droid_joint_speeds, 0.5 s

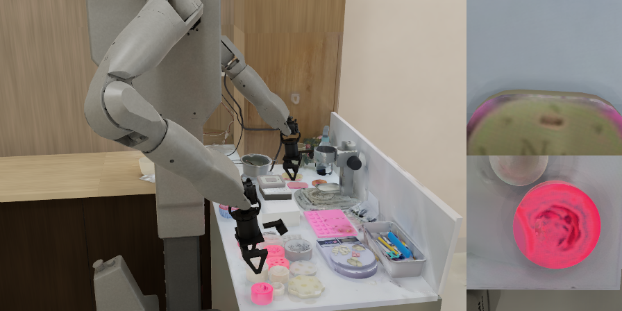R joints 52 -56 2 110 -68 -36 -23, 177 -432 118, 17 0 -99, -1 -100 0, 89. L joints 43 47 -91 -57 68 33 9, 523 416 18, 13 -6 -99, -41 -91 0, 87. Torso joints -50. Base. Camera -90 -1742 918, 15 93 -34, 99 -16 0

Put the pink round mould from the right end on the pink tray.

[-0.13, -0.06, 0.18, -0.10, -0.04, 0.08, 0.01, 0.01, 0.00, 0.00, 0.00, 0.01, -0.01, -0.01, 0.01, 0.00, 0.000, 0.000, 0.000, 0.000]
